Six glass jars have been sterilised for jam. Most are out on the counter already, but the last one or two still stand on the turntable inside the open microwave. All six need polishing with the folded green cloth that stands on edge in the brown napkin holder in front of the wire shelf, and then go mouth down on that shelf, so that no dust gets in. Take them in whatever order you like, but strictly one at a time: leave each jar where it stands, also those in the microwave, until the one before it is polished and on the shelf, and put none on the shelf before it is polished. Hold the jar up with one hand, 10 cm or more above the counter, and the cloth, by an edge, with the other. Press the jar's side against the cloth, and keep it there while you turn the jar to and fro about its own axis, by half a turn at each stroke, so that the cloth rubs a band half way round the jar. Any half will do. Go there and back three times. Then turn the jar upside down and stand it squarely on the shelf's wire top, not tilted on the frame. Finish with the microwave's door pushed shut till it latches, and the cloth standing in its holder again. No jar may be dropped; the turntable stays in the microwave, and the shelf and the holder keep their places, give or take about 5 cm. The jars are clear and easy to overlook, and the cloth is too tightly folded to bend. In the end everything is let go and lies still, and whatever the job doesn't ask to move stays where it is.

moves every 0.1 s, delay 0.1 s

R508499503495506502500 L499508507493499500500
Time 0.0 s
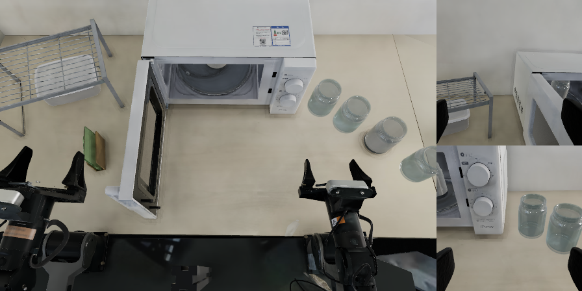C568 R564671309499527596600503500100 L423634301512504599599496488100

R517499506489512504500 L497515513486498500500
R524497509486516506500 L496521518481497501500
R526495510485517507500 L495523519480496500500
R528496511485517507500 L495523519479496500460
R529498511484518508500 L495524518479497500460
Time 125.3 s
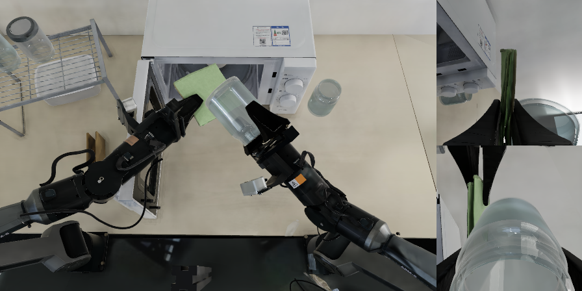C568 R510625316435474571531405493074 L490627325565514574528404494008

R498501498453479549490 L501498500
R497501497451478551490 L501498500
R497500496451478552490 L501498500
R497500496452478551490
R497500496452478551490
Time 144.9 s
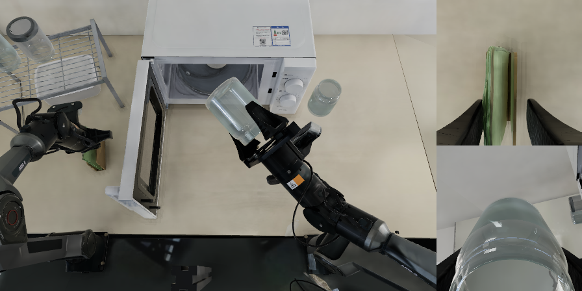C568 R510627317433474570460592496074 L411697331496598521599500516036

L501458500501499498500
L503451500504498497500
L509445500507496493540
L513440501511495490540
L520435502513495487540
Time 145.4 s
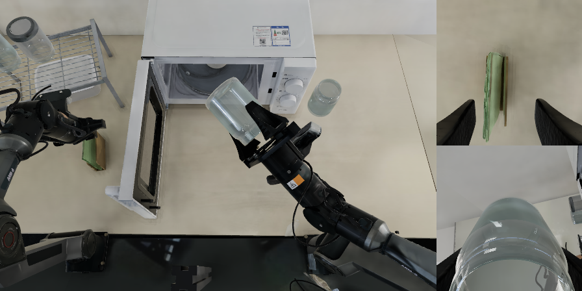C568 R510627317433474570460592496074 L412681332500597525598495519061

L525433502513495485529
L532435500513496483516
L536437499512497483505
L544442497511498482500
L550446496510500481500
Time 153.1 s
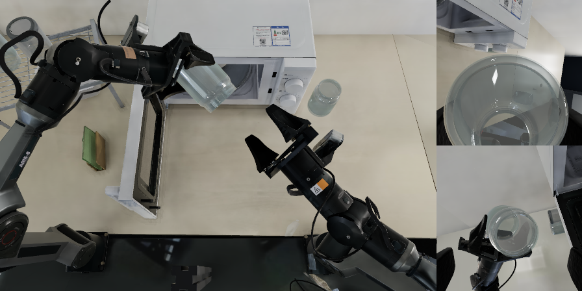C568 R520630314436491576472595488099 L491621338575558532558419511075

R510511506491504491500 L468500523506494509490
R512512507490504489500 L464499525507493510490
R508509504493503492500 L472499520505494508490
R509510503492503492500 L471499520505494508490
R511511504491504491500 L467500522506494509490
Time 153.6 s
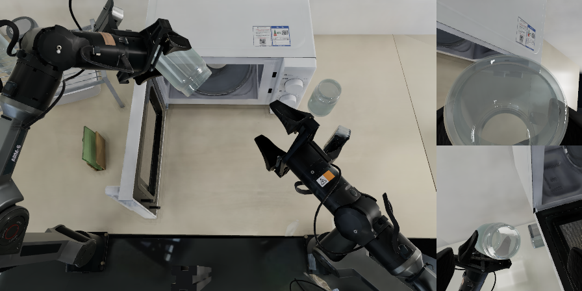C568 R524634317440506579482596479099 L480620346566563542565425509075

R514514506490505490500 L463500525507493510490
R510512504492503492500 L470500520505495508490
R511513504492503491500 L470500520505494508490
R514515506490504490500 L467501521505494509490
R517518508489505488500 L462500524506493511490
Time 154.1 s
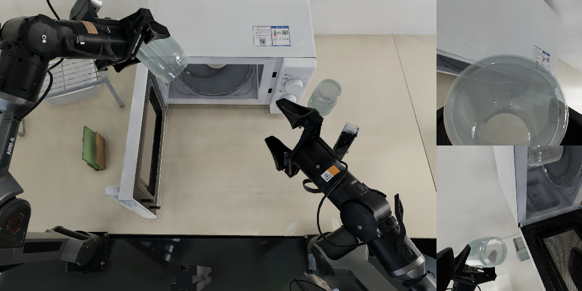C568 R529637319446520582491595470099 L468620354556566551572432509075

R512515505491503491500 L470500519505494509490
R514516505491502491500 L469501520505494509490
R518517506490503490500 L465502522505494510490
R520518506488503489500 L461502525506493511490
R512514503491501493500 L469502519505494508490
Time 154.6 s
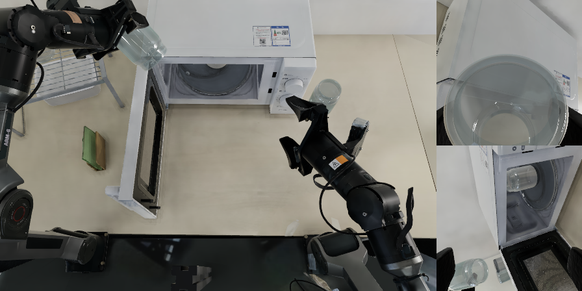C568 R537642322456537582501591459099 L456620362543568559580440511075

R515515502490501492500 L469503520505494509490
R520516503489502491500 L467503524506494510490
R525518504488503490500 L461505528507493511490
R517514502491501493500 L469503523506494508490
R520514502490501494500 L469504523506494509490
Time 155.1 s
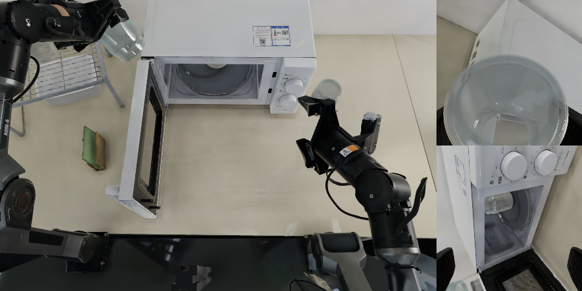C568 R546647324466552578510585448099 L444623370530570565586450514075

R526515502489501493500 L467506524506494510490
R532517502487502491500 L462509527506493511490
R521513500490500494500 L470507521505494508490
R524513499490500494500 L469509521505494509490
R531515498489501493500 L467511522505494510490
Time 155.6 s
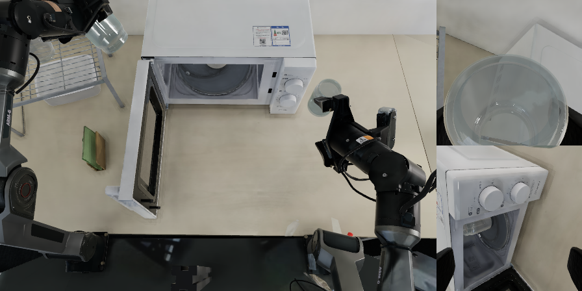C568 R557652326475565572516576437099 L433627378517569570590459518075

R538517498488501492500 L464512526505494512490
R528514497490500494500 L469510521504495509490
R528513496490499494500 L469511520504495509490
R532513495490499494500 L467511521505495510490
R539514494488500493500 L464513524505495511490
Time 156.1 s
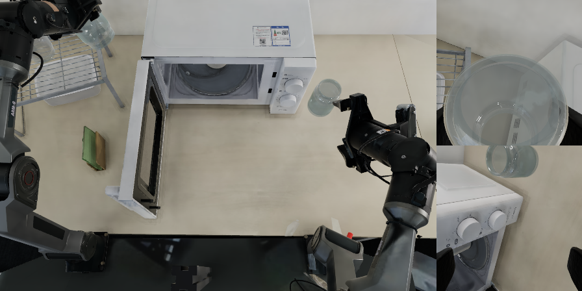C568 R570657326484575564521566428099 L423633386506568573593469522075

R529512495491499495500 L470510519504496510490
R529511493491499496500 L470511519504496510490
R533513492490499496500 L468512520505496511490
R538512491489499495500 L464514522506495512490
R528510493492499497500 L470511517505496510490
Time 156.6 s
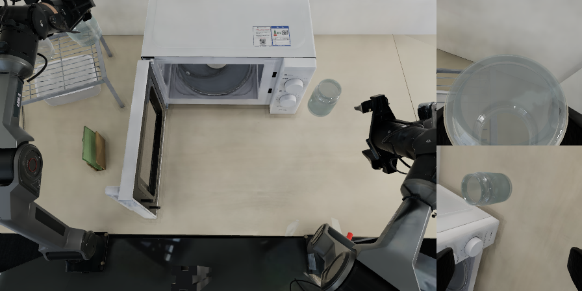C568 R585661325491583555525555420099 L412640394494565576595480525075

R528510491492499497500 L473510515504496510490
R532510490491499497500 L473510516505497510490
R538512489490499496500 L471511517505497510490
R528510491492499497500 L476508513505497508490
R528510490492499498500 L480508511504498508490
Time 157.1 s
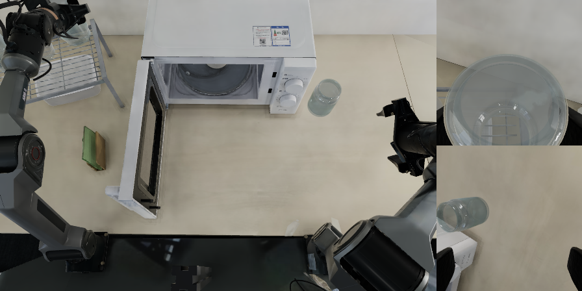C568 R600665322497589546528545415099 L402647401483561577596492528075

R532509489492499498500 L482508510504499508490
R538510487491499497500 L481509511504499509490
R528509489493499498500 L484506508504499507490
R527509488493499498500 L489509505503499504490
R532509487492499498500 L494511502503500502490
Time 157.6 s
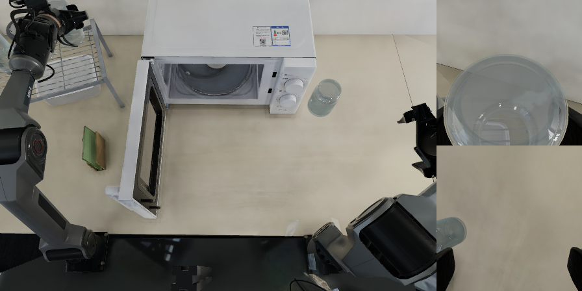C568 R613668319501593538530536412099 L396653404476558578596500529075

R538510486491499497500 L496513502503500501490
R527508488493499498500 L496509502
R527509487493499498500 L496509502
R531509486493499498500 L496511502
R538509485492499498500 L497514502
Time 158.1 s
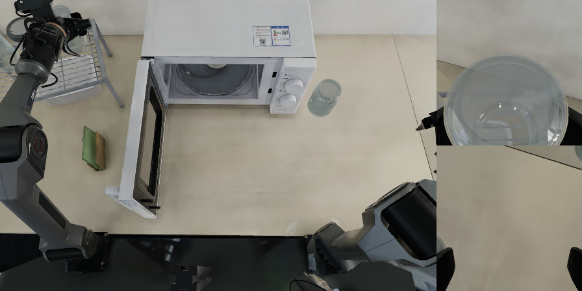C568 R627671316506595530532527409099 L396659404476557578595500530075

R528508487493499498500 L497510501
R528508487493499498500 L497504501
R531508485493500498500 L497501500
R538509483492500498500 L497501500
R528508486494500499500 L497501500
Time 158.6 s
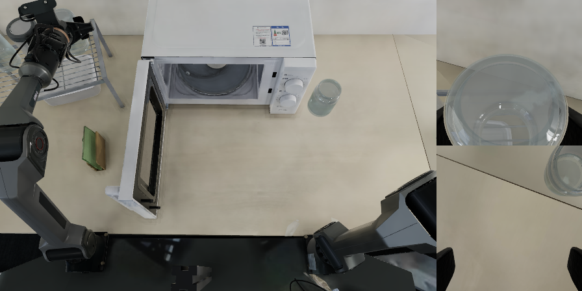C568 R641674312510597522534518408099 L396662405475555579595500530075

R527508486494499499500 L497501500
R528508485494499498500 L497501499
R530508485493499498500 L497501499
R527507486494500498500 L498501499
R522506488495500499500 L498501499
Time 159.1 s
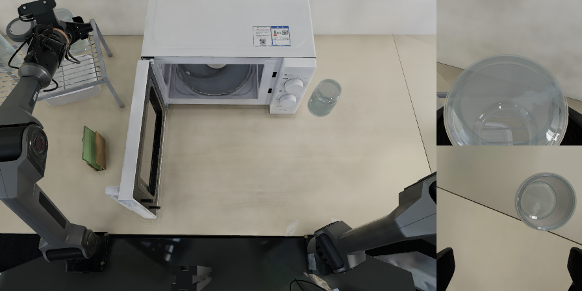C568 R654678307514598515536509407099 L395662405476555580596500529075

R517505489496500499500 L499501499
R514504490496500500500
R511503491496500500500 L499502499
R509503491497500500500
R507503491
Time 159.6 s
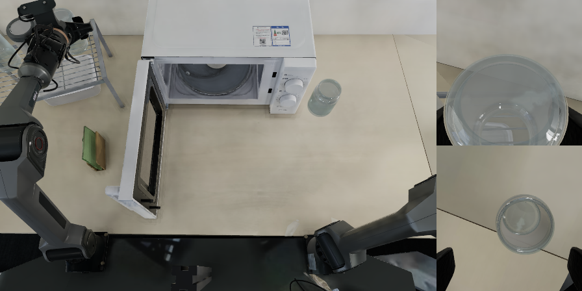C568 R662679305517598511536504407099 L395662405475554580596500529075

R507503492497500501500
R507503492
R505503493
R502502493
R499502494
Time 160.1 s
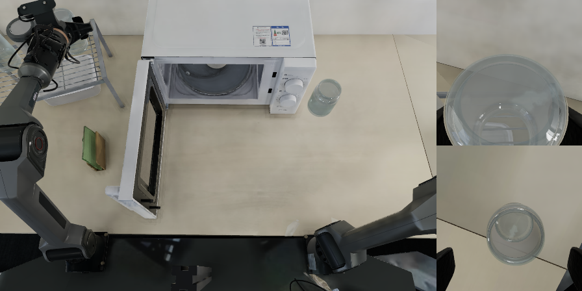C568 R665680304518598510537503407099 L395662405475554580596500529075

R498502494
R497501495
R497501495
R497501495
R498501496
R499501497
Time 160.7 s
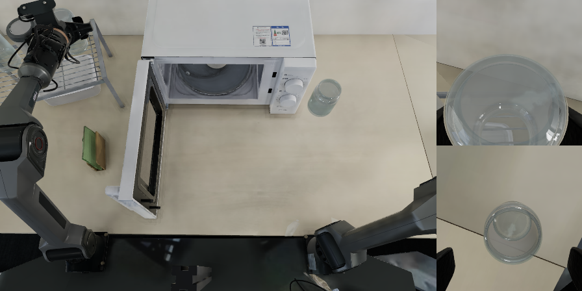C568 R665680303517598509537502407099 L395662405475554580596500529075

hold
hold
hold
hold
L500500500499500500515
L500500500499500500515
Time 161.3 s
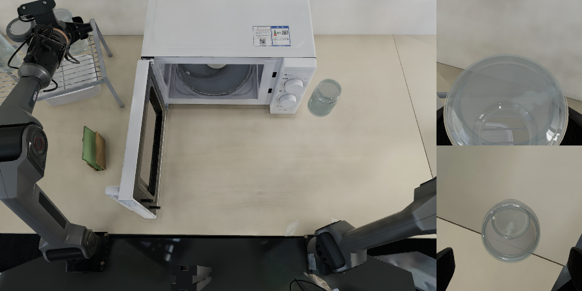C568 R665681302517598509536502407099 L395662405475554580596500529076

L500500500499500500512
hold
L503498501
L502498502
L506491490
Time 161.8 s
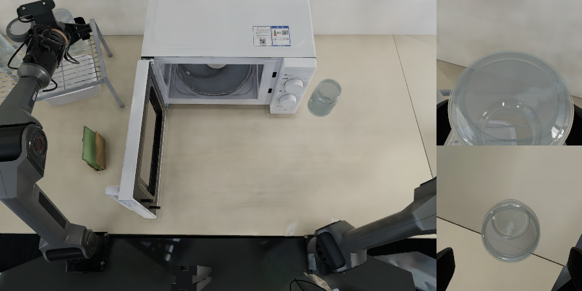C568 R665681302517598509536502407099 L394663404475556579596501530089

L509483478
R504513502499500502500 L511478469
R508526504498500504500 L513474467
R507533503497500506500 L515480464498500500500
R505533503497500506500 L514488461495500499500
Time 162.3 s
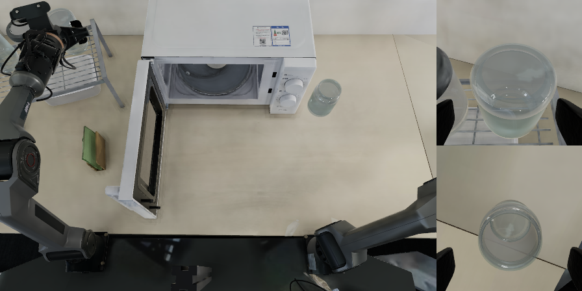C568 R666686302513599507536502407099 L397656395474556579595501530089

R504525503498500504500 L512502460490500499460
R503519503499500503500 L510513459488501498460
R502515503499500502500 L509519461487501498466
R502513503499500502500 L509521462487502498486
R501513503499500502500 L509521462486502498495
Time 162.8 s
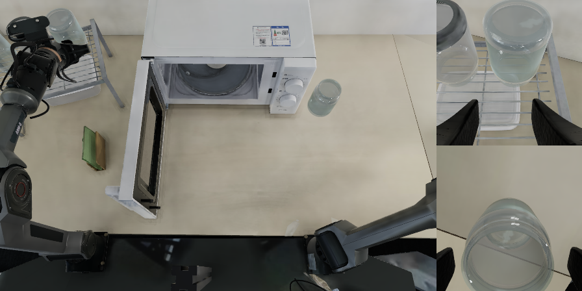C568 R667696302505600503536501407099 L400658379475567570595503530043

R501512503499500502500 L509522461486502498500
R500508503 L507515472490502498500
R501507503 L508515472490502498500
R500508503500500501500 L508516469489502497500
R500509503500500502500 L508520463487502497500
